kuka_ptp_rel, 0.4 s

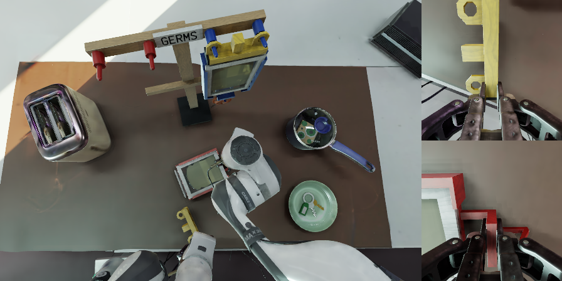R joints 37 18 -6 -116 2 133 8, 505 -87 22, -1 0 -100, 39 -92 -1, 12. L joints -58 -14 -7 -148 -1 135 -86, 210 37 71, 1 1 -100, 43 -90 -1, 18. Camera 470 4 763, 15 -2 -99, 0 -100 2

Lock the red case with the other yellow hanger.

R: GRIP(0.4)
L: PTP_REL {A1 0.55, A2 0.63, A3 1.37, A4 0.50, A5 -0.47, A6 0.18, A7 2.13}
L: GRIP(0.1)
